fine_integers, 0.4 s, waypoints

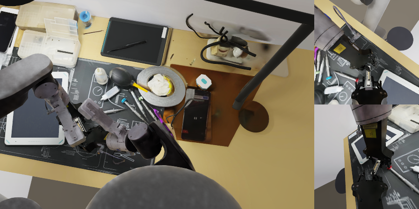R 235 258 27, 1 79 -62, 86 -32 -39, 25. L 284 284 21, -23 -20 -95, -64 77 -1, 26. Camera 126 10 1096, 22 3 -97, 15 -99 0
23525,25825,2683,-20005,-11308,-5679,2544,28376,28423,2105,9613,-26814,1611,2594

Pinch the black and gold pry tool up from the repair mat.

23525,25825,1883,-20029,-11358,-5683,2434,28148,28592,1505,9488,-26804,1505,2614
